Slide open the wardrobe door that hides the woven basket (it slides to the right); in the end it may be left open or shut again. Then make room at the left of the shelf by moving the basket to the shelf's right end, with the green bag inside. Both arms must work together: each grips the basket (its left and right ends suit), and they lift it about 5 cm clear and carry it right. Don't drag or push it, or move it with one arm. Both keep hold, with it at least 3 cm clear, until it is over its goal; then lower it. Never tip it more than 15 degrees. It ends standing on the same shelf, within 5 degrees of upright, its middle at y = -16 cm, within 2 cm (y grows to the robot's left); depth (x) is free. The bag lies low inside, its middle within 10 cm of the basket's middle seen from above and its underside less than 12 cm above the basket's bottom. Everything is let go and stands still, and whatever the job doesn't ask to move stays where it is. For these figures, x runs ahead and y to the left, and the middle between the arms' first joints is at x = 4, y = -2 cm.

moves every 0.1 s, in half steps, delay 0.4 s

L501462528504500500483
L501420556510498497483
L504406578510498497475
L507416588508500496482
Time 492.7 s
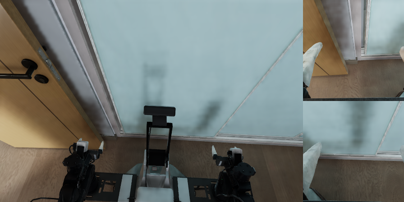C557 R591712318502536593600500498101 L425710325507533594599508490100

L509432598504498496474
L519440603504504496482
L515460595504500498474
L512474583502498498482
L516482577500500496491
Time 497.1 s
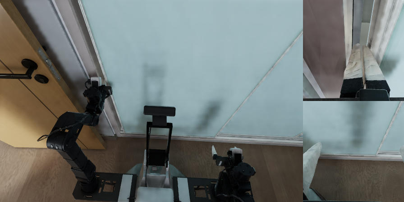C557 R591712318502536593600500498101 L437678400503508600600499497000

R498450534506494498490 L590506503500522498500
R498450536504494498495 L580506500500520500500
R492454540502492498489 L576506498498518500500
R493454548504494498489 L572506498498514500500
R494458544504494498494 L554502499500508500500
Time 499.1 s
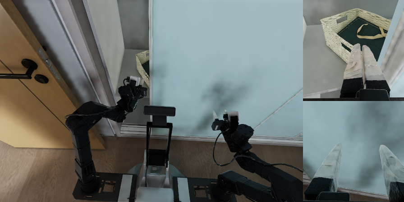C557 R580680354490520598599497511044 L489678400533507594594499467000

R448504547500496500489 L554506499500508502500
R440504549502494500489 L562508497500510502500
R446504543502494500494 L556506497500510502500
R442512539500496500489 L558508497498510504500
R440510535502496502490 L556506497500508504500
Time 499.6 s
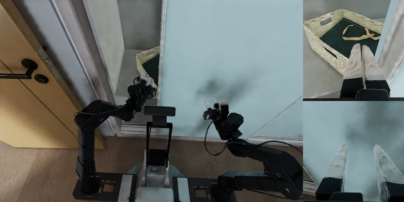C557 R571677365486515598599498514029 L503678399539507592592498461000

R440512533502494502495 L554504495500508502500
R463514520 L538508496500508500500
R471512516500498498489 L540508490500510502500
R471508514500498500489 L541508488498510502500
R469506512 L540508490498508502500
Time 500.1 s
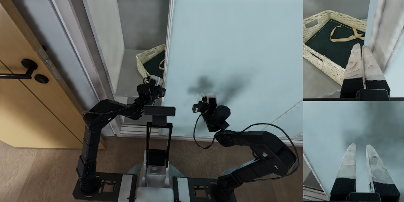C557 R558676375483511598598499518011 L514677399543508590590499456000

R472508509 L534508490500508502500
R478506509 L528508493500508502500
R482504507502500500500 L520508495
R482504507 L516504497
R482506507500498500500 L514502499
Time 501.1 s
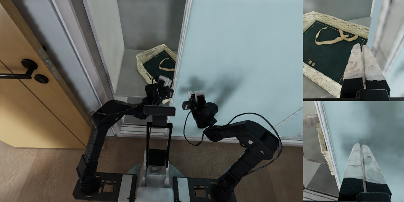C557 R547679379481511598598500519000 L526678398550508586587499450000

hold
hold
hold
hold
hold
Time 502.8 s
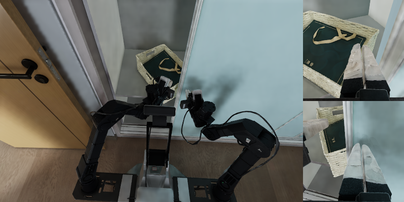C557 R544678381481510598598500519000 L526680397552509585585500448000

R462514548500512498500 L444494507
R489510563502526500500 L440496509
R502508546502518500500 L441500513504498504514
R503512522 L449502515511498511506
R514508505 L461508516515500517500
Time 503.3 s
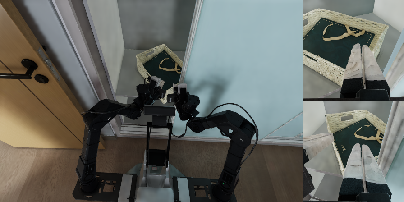C557 R529677390483508598598501517000 L515680398552509585585501448000

R524502501 L469514518515502521500
R534500498 L475518521517502523505
R542494498500502502500 L479518523517500523506
R554494497500504502500 L483522523515500523506
R562492497 L485528523515502523500
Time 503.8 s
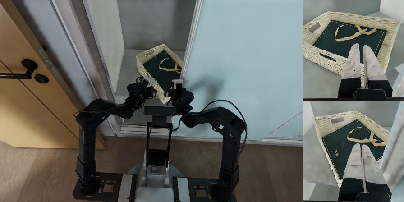C557 R529679397492508599600500508000 L505681401552508585584510447003

R574494498500508500500 L483528523515502523500
R592492503500516500500 L483528525515502523500
R602490505502520500500 L483526523515502523506
R608490504502520500500 L483524523515502523506
R604490505502518502500 L483524525517502523505
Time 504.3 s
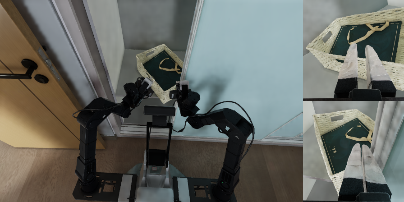C557 R535680395487509599599500513000 L501685406554505584577539449009

R598490503502516502500 L483524525517502523500
R586490499502512500500 L483524525515502523500
R574490496502508500500 L483522525515502523500
R566492495 L483520525517502523506
R566496495 L483522525517502523506
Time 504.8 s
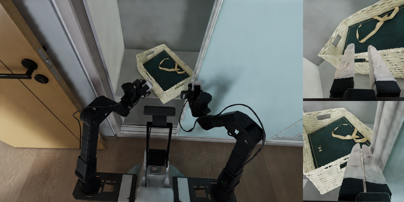C557 R552680396493509599600500507000 L498690411556504583564562454015

R566496493500506500500 L483524525517500521506
R566496493500506500500 L483524525517500521500
R562496493 L485524523515502523500
R564496493500504500500 L483522525515502523500
R564496493500506500500 L483520525517502523506
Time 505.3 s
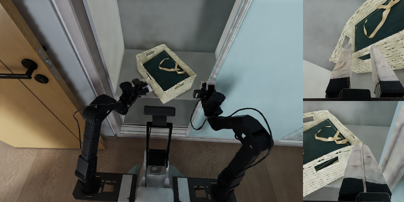C557 R567679396497508600600500503000 L496695415558504582548579462021

R564496493 L483522525517502523506
R564498495500504500500 L483524523515502523506
R564498495500506500500 L483524525515502523500
R560500493 L485520523515502521500
R550500493 L485518521513502517500
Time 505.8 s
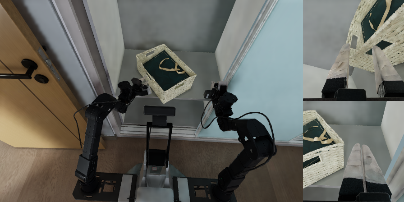C557 R582679395500508600600499500000 L493700421559504580527593476028

R542500494500504500500 L487518517509500514500
R524498497 L491510511504498508500
R518500497 L494508508504500506505
R518500497 L492506508506500508505
R522500497 L490508509504500508500
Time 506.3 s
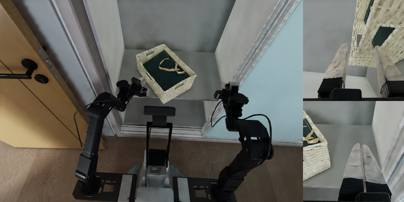C557 R595679394502508600600499498000 L490704425561504579509599488032

R520500497 L490506509504500506500
R518500497500502502500 L492504508504500506500
R518502497 L492506508504500506500
R516502499 L492506508504500506500
R510502499 L494506506
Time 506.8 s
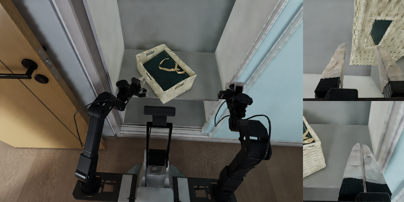C557 R600678394503508600600499497000 L489707427561505579502600493036

R504502500 L494502504
L496500502
L496500502
L496500502
L496500500
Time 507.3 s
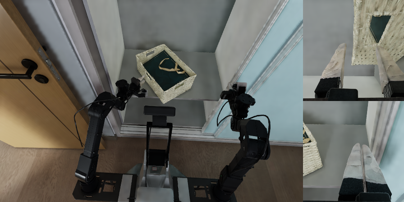C557 R603679394504508600600499496000 L489708428562505579498600496036

hold
hold
hold
hold
hold
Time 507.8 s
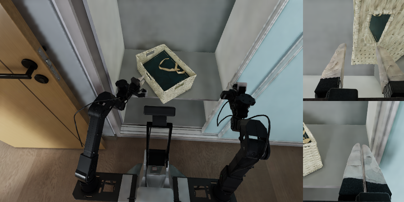C557 R603679394504508600600499496000 L488708428561505579497600496036

hold
hold
hold
hold
hold
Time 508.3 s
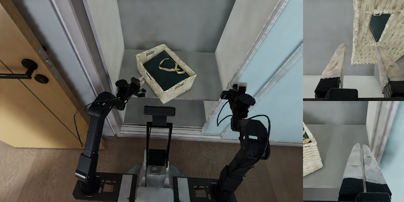C557 R603679393504508600600500496000 L488708428561505579497600496036

hold
hold
hold
hold
hold
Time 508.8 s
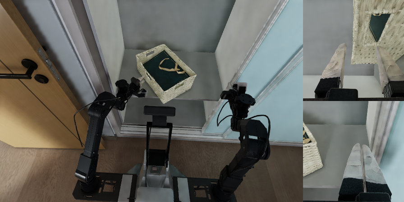C557 R603679393504508600600500496000 L488708428561505579497600496036

hold
hold
hold
hold
R482508505503496486514
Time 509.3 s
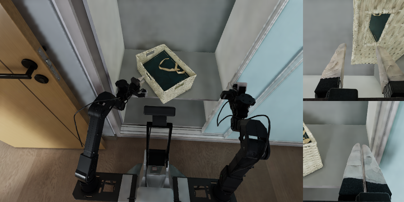C557 R603679393504508600600500496000 L488708428561505579497600496036

R462516510504490470507
R451530513502488466500
R451534513502488466500
R451534515502488466505
R451534515502488468505
R449534515502488466506
R451534515502488466500
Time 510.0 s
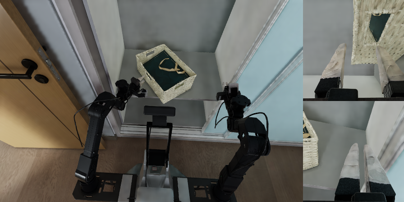C557 R598680395500504600598482501005 L488708428561505579497600496036

R451534515502488466505
R451534513502488466500
R449534513500488466505
R451532515502488466500
R451530515502488466505
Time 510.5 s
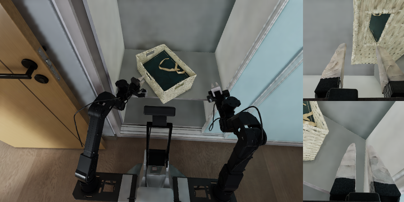C557 R585686399490500599585448509013 L488708428561505579497600496036

R451528515504488466500
R449528515504488466505
R449528515502488466500
R449528515502488466505
R451526515504488466500
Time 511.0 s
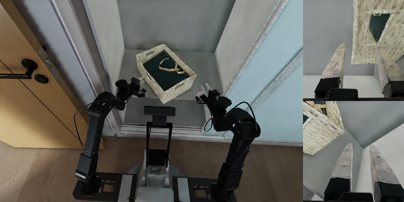C557 R573692401480502598563424515020 L488708428561505579497600496036

R451530515502488466505
R449530515502488466500
R466520508501492480500
R470518508501492484500
R470516508503492478500
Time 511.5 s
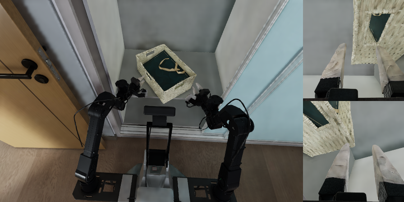C557 R562697405471505596534407515028 L488708428561505579497600496036

R468518508501492478500
R478512505499496488500
R482508505499496490507
R482508505501496488507
R482508503501496488500
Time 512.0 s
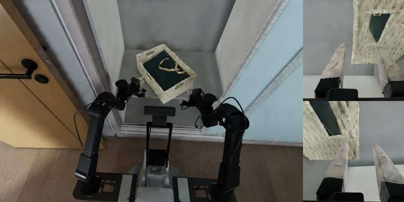C557 R555701407466508594514402514030 L488708428561505579497600496036

R484510503501496488500
R484510503501498490500
R484508505499498490500
R484508503499496490500
R492504502
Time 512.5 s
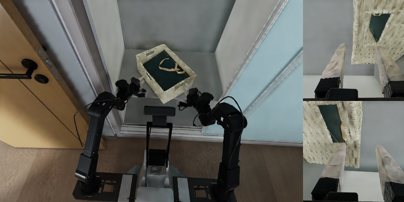C557 R550704408463512592501401513037 L488708428561505579497600496036

R496502500
hold
hold
hold
hold
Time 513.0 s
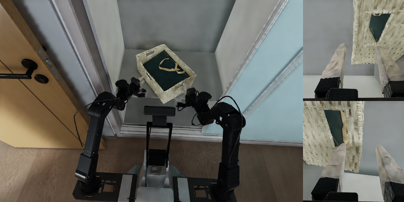C557 R548705409463513592495401512037 L488708428561505579497600496036

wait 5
R493504514 L513502517
R487510527 L524504533
R486516533 L530508538
R487520529 L530514532
R489516523 L527514525
R491512520 L523512519
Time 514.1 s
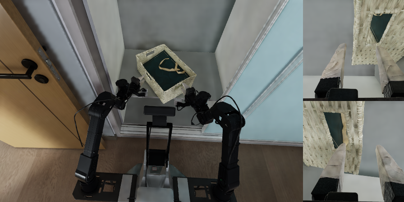C557 R547705410462514592494401512037 L488707429561505579498600496036

R493508520 L521508517
R493506518 L519506513
R495506516 L517504511
R495506512 L515504509
R497504512500502500495 L515504509500502500496
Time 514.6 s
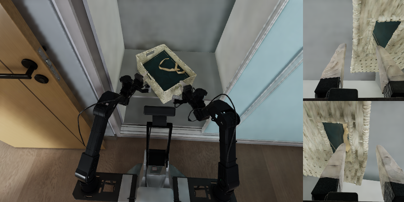C557 R544707416462514592494401512037 L493709438561504579498600496036

R495504514500502500495 L515504511
R495504512 L514506507
R498504506500500500468 L512506501498502500467
R500504502500500500468 L508504498498502500467
R502498500500500502477 L508506498498502500478
